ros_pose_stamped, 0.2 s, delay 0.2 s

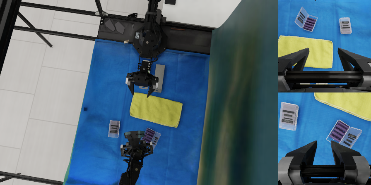R 17 -133 149, -5 42 -91, 97 25 7, 30. L -1 99 223, -1 -73 -68, -100 0 2, 65. Camera 25 -94 1302, -3 18 -98, 99 16 0
right_pose: {position: {x: 0.0165, y: -0.1330, z: 0.1495}, orientation: {x: -0.593, y: -0.776, z: -0.157, w: 0.150}}
right_gripper: {position: 0.0298}
left_pose: {position: {x: -0.0014, y: 0.0994, z: 0.2230}, orientation: {x: 0.652, y: -0.646, z: 0.276, w: 0.286}}
left_gripper: {position: 0.0652}

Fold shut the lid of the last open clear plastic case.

right_pose: {position: {x: 0.0568, y: -0.1208, z: 0.1293}, orientation: {x: -0.408, y: -0.901, z: -0.100, w: 0.109}}
right_gripper: {position: 0.0297}
left_pose: {position: {x: -0.0015, y: 0.0993, z: 0.2231}, orientation: {x: 0.651, y: -0.646, z: 0.277, w: 0.286}}
left_gripper: {position: 0.0668}
